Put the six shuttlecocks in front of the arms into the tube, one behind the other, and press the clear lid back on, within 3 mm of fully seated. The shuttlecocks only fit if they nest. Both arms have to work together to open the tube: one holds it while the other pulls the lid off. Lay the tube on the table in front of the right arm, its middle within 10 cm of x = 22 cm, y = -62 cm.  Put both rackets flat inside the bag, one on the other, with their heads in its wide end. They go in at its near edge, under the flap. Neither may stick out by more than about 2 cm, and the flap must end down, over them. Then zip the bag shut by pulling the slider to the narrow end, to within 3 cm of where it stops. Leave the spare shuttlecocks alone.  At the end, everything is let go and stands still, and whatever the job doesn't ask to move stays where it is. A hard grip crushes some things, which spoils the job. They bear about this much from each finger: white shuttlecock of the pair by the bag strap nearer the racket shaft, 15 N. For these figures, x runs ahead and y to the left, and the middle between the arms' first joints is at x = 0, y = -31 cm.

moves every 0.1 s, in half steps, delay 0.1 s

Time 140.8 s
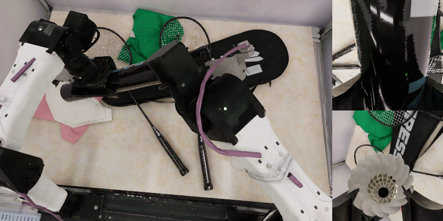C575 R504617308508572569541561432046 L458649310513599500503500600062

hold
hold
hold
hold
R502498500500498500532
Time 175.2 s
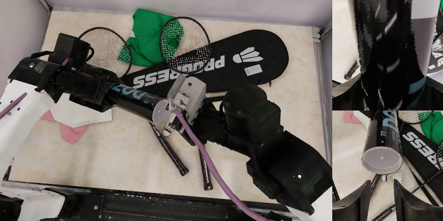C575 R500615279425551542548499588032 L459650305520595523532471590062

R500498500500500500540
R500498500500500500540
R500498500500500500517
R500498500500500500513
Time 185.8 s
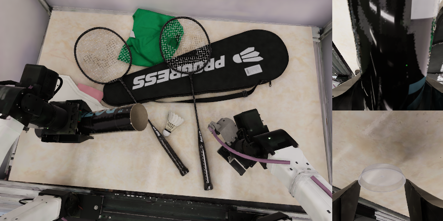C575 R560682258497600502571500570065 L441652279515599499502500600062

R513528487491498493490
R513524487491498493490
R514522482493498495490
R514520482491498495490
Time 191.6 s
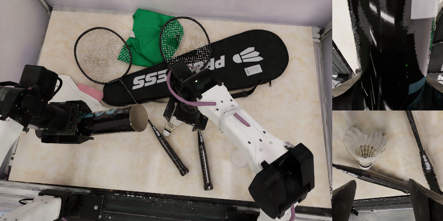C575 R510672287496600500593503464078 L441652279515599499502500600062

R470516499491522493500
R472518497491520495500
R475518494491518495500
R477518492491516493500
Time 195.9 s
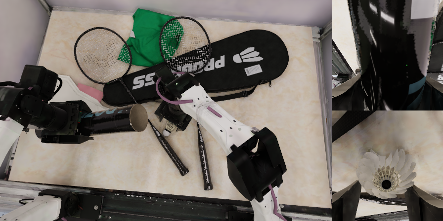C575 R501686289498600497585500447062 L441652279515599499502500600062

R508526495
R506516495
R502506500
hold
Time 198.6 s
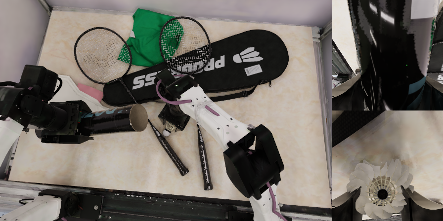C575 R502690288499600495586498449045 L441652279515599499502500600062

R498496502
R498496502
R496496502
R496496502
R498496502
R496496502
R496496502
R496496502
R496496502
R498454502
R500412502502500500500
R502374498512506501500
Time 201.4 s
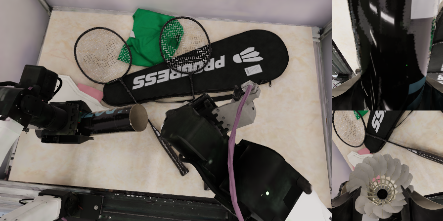C575 R504615278490573567558559444045 L441652279515599499502500600062

R481468514530528501500
R476502519520522498500
R470516519514518497500
R468522521510516495500
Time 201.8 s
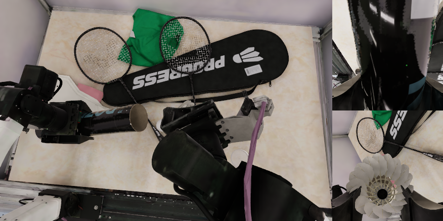C575 R503606277493563577551569448045 L441652279515599499502500600062

R464524520510512495500
R464524520510512497500
R465522516510510497500
R464522518510510497500
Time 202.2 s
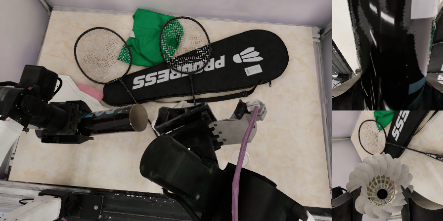C575 R500607277495561579549570448045 L441652279515599499502500600062

R468524517508510495500
R472524519506508495500
R476520519506508495500
R480518516506508495500
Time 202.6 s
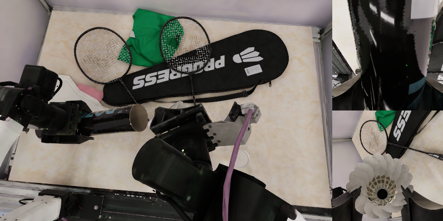C575 R498608278496561579549570449045 L441652279515599499502500600062

R480518516506506495500
R480520516506506495500
R481520512504504496500
R487514509
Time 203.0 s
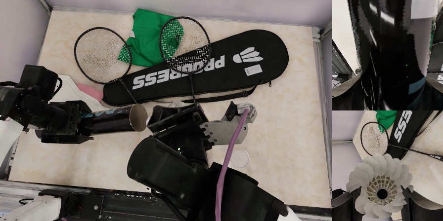C575 R497609279498560580549571449045 L441652279515599499502500600062

R496504504
hold
hold
R504504498
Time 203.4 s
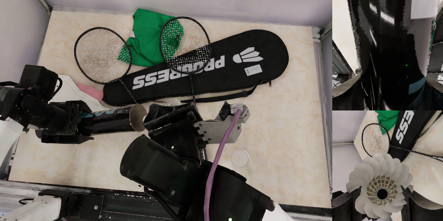C575 R495609280499558581548572449045 L441652279515599499502500600062

R504504498
R504504498
hold
hold
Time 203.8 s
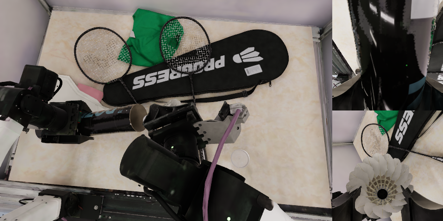C575 R496610280500558581548571449045 L441652279515599499502500600062

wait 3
R486508499
R472518501
R464524500
R464524502
R464530504
R468528505
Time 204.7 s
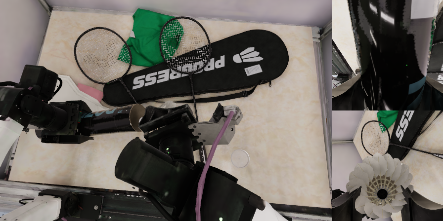C575 R493612279499559581548571449045 L441652279515599499502500600062

R468524505
R470524505
R471522507
R473520507
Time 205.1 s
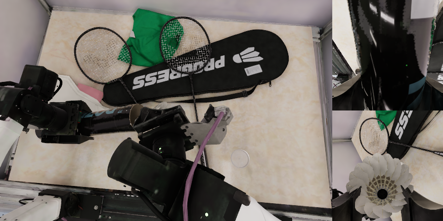C575 R490614279498559581548571449045 L441652279515599499502500600062

R473520507
R477516506
R481510506
R484508506
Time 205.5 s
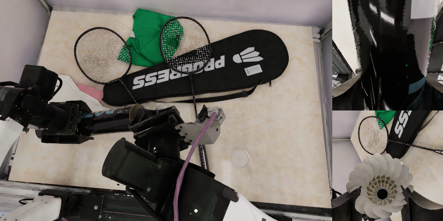C575 R488616280499559580549571449045 L441652279515599499502500600062

R486506505
R486506505
R488506505
R488504503
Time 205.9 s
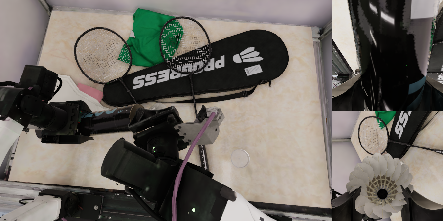C575 R487617280499559581549571449045 L441652279515599499502500600062

R492498503
R496492502
R500492502
R502496500
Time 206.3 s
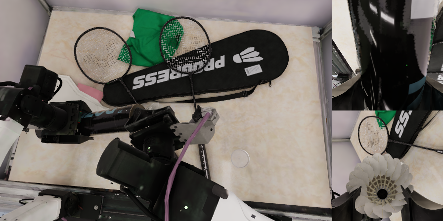C575 R486617280499559581549571449045 L441652279515599499502500600062

hold
hold
R502500500500500500534
R502500500500500500534
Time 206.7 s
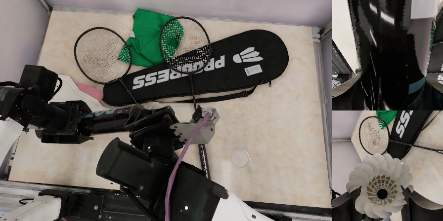C575 R486617280500558581548571449048 L441652279515599499502500600062

R502500500500500500526
hold
hold
hold
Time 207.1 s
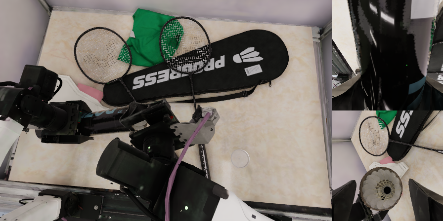C575 R486617280499558581548571449078 L441652279515599499502500600062

hold
hold
hold
hold
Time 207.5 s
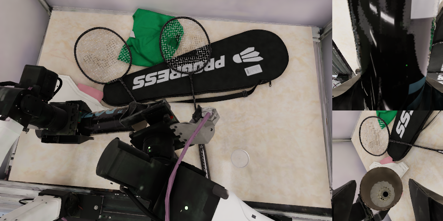C575 R486617280499558581548571449078 L441652279515599499502500600062

hold
R516490498
R532482499
R546472497
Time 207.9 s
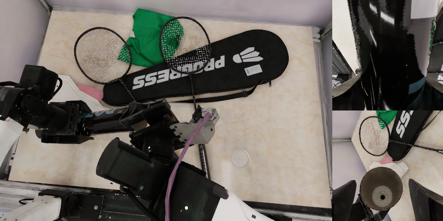C575 R486617280499558581548571449078 L441652279515599499502500600062

R556464496
R546472499
R532492499495498494500
R518510498493498491500
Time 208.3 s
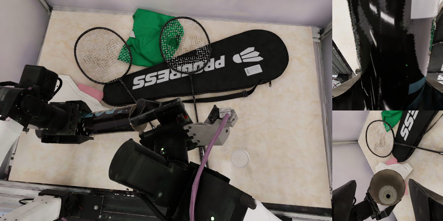C575 R491610280498556583544575450078 L441652279515599499502500600062

R510518497493496489500
R510516499493496491500
R508514499493496491500
R506514499495498492500
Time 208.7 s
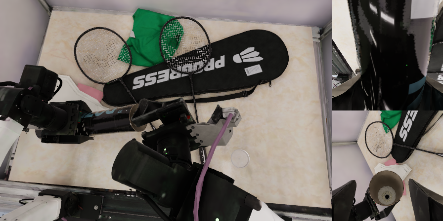C575 R492610280499557582546574450078 L441652279515599499502500600062

R504512498495498494500
R498508498
R496506498
R496504500
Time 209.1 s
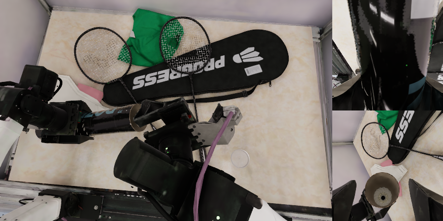C575 R493612280500558581548571449078 L441652279515599499502500600062

R496502502
R496502502
R496502502
hold
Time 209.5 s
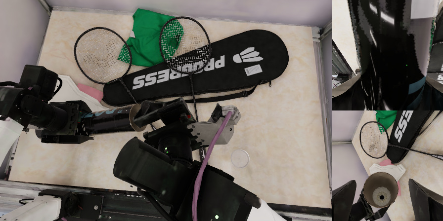C575 R493612280500559581549571449078 L441652279515599499502500600062

hold
R500496502
R500496502
R500496502
R500496500
R518514494495486494500
R537532488491474489500
R556548480486460481500 L507500511502502500490
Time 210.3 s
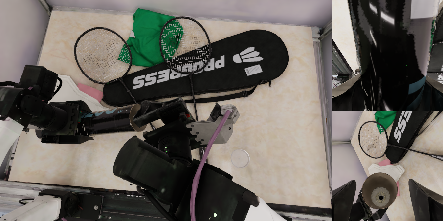C575 R494615280500560580551569449078 L441652279515599499502500600062

R562540474484452482500 L514500521506506499490
R553530471486446485500 L519500530510510499490
R547536469484442483500 L524502540512512499490
R545550467484440480500 L527500546514512499490
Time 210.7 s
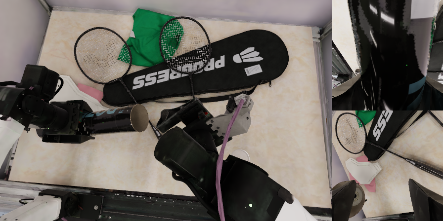C575 R506623278494568573567558453078 L442652280515599500503499600062

R543552466482440480500 L529498549516514498490
R543552466484438480500 L529496551518514498490
R545550465484438482500 L529496551518516498490
R545550465484438482500 L529498553518516498490
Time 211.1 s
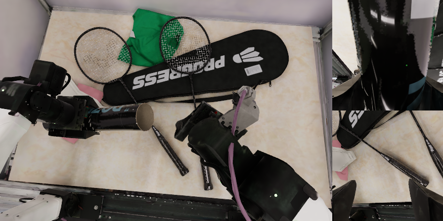C575 R516632274486577563583544464078 L445652284516599503508496600062

R545550463484438482500 L529498553520516498490
R545552463484438482500 L529498553520516498490
R548554461484436482500 L529496553520518500490
R552554461482438480500 L530494555520518500490
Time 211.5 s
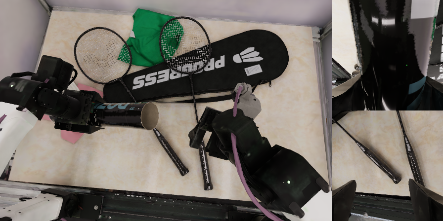C575 R525640272481584551593532482078 L449653288517598507513490599062

R556554458482438480500 L530496557520518500490
R556556456482438480500 L528496556522518500490
R558562456480438478500 L528496556522516500490
R558562456480438478500 L530496555522518500490
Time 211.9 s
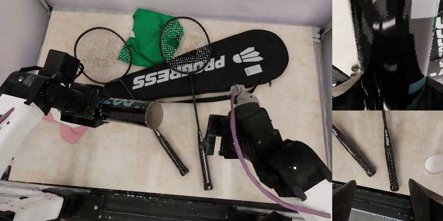C575 R534648268480590538598520503078 L452653293519598512519485597062

R558562458478438478500 L530496559522518500490
R560566458476438478500 L530496559522518500490
R562570458476438476500 L530496559522518500490
R562568458476440478500 L523494548520514500490
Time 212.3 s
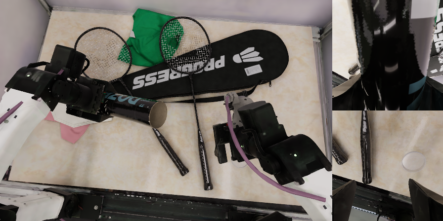C575 R544656265484595526596509526078 L456654298520597516525479595062

R562566458476440478500 L518492538516510500490
R541548468482454486500 L511492531514508501490
R539544468482458486500 L509492527512506501490
R535540472485462487500 L509492527512506501490
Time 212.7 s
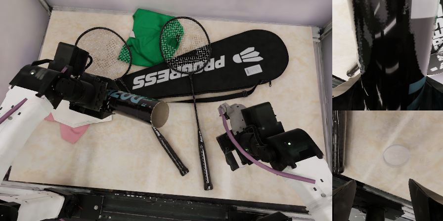C575 R553665261490599513588503547078 L457654300521596518527476593062

R541542472484464485500 L509494525512506501490
R532534475485474489500 L508494523510504501490
R528528477489478489500 L506498516506502501490
R522524482491480491500 L503498508
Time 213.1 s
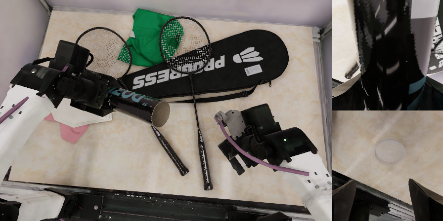C575 R557669259493600507581501559078 L458653302521595521529473592062

R524526479489482491500
R522524482489484493500
R520522484491486493500
R518522484493486495500
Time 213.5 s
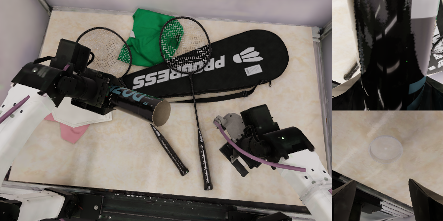C575 R560672258497600503576500565078 L458653303521595523530472591062

R518522482493486495500
R517522484491488495500
R513516487493492495500
R507512487494494497500
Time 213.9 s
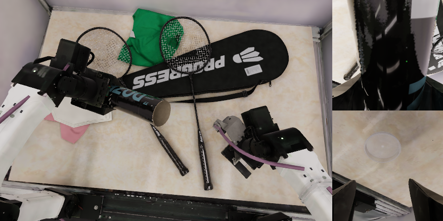C575 R562674257499600501572500569078 L458653303521595523530472591062

R505510487
R503508486
R503508486
R501508486
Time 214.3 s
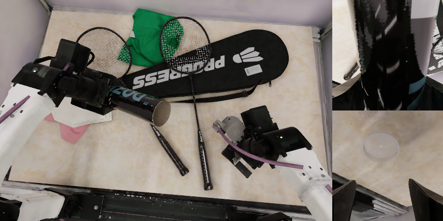C575 R563674257500600501571499571078 L458653303521595523530472591062

R501508488
R501506492
R499502494
hold
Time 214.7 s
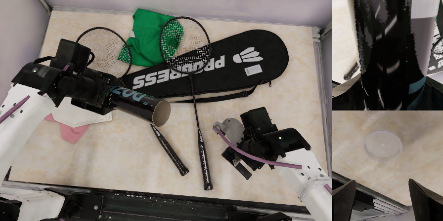C575 R563675256501600499571500571078 L458653303521595523530472591062

hold
hold
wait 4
R500500498500500500460
R500500498500500500460
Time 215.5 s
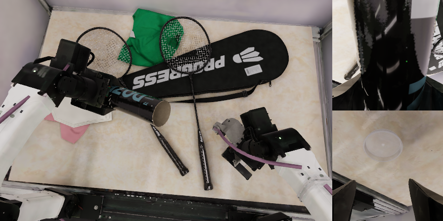C575 R563675256501600499571500571073 L458653303521595522530472591062

R500500500500500500460
R500500500500502500480
R500500500500502500485
R500500500500500500494
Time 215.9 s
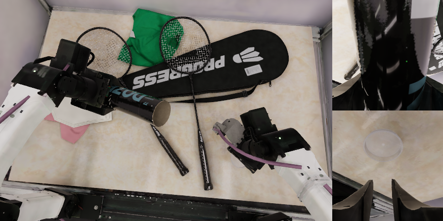C575 R563675256501600499571500571023 L458653303521595522530472591062

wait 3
R496512504
R493524507
R489536511
R485542516
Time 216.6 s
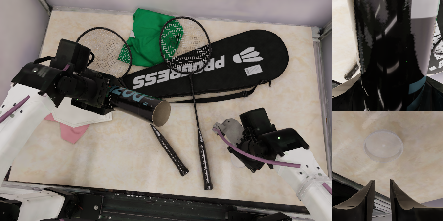C575 R563677256501600498571501571020 L458653303521595522530472591062

R484542520
R484542520506502501500
R488540517506504501500
R489536515506504501500
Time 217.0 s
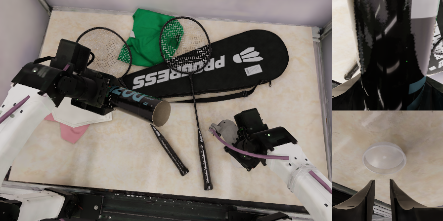C575 R562683256501600496570502571020 L458653303521595522530472591062

R491528515506502501500
R491524513506502501500
R491522513506502501500
R493520509506502501500
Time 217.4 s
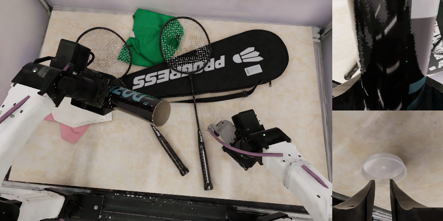C575 R562687257501600497570501571020 L458653303521595522530472591062

R493520509
R493520509
R493518509
R493514509
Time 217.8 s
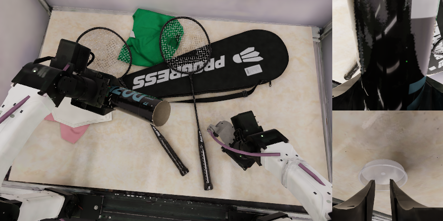C575 R562690257501600498570501571020 L458653303521595522530472591062

R493508507
R493506507
R493506507
R493506507
R495506507
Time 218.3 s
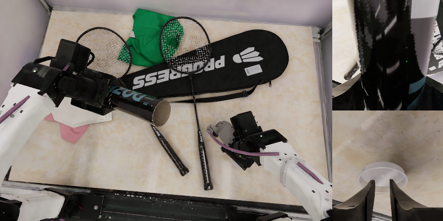C575 R562690257501600498570500571020 L458653303521595522530472591062

R495506507
R495506507
R495506507
R495506507
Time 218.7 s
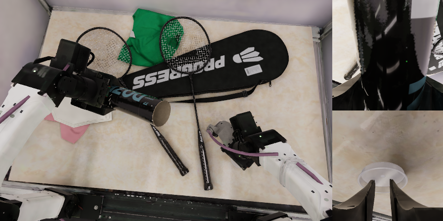C575 R562690257502600499571499571020 L458653303521595522530472591062

R495506507
R495506507
R495506507
R495506507502500504540
R495506507502500504540
R494506505500500504540
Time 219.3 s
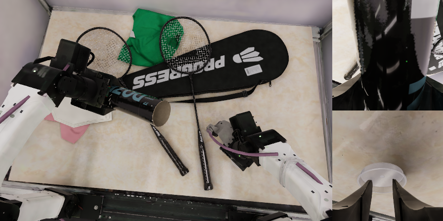C575 R562690258502600500571499570034 L458653303521595522530472591062

R500506496498500502540
R500506496498500502540
R500506496498500502540
R500506496498500502540
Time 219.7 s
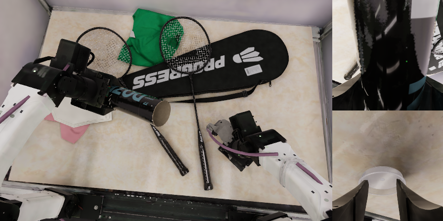C575 R561690258502600501571498570040 L458653303521595522530472591062

R500506496498500502540
R500506496498500502540
R500506496498500502540
R500506496498500502540
R500506496498500502540
R500506496498500502540
R500506496498500502540
R500506496498500502540
R500506496496500502540
R500506496498500502540
R500506496498500502540
R500506496498500502540
R500478496498500502511
R498448496498500502511
R490416499501498508511
R480386504505496514511
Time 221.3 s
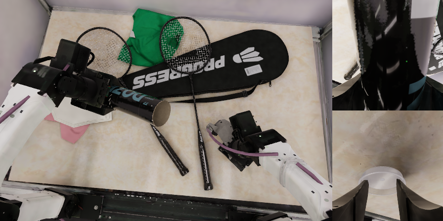C575 R561689258502600500571499570040 L458653303521595522530472591062

R459368508517494524511
R444366504522490534511
R431372497522486540511
R427376497523486544511
